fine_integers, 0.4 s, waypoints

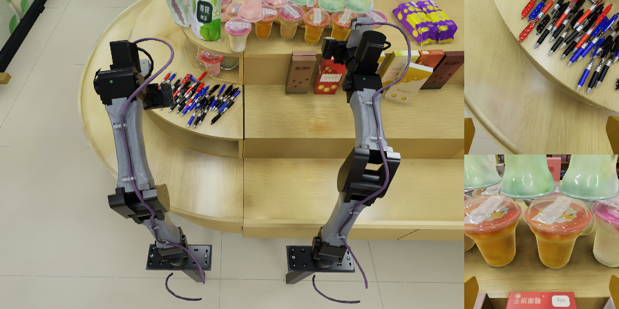R 586 -297 379, 99 -1 -16, -1 -100 0, 93. L 364 293 351, 56 9 -83, 17 -99 0, 92. Camera -162 34 944, 51 3 -86, 1 -100 -2
58554,-29731,37875,23840,-52,20369,9268,36448,29293,35136,-29462,-2494,-9089,9245

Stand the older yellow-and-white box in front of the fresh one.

48444,-29883,35863,24747,-1165,18664,9300,36438,29278,35159,-29459,-2490,-9103,9300
